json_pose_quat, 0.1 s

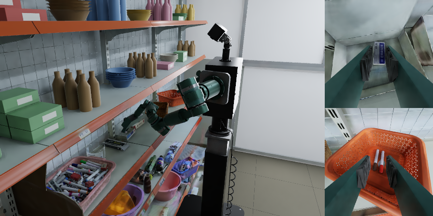R 458 -749 133, 81 -10 -58, -12 -99 -1, 28. L 604 42 40, 61 -8 -79, -14 -99 0, 21. Camera -225 1396 779, 35 -87 -34, -93 -37 0
{"right": {"position": [0.458, -0.749, 0.133], "rotation": [0.025, 0.886, -0.056, 0.459], "gripper": 0.028}, "left": {"position": [0.604, 0.042, 0.040], "rotation": [0.022, 0.943, -0.065, 0.325], "gripper": 0.021}}

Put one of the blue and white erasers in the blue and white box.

{"left": {"position": [0.605, 0.042, 0.036], "rotation": [0.020, 0.943, -0.063, 0.325], "gripper": 0.000}}
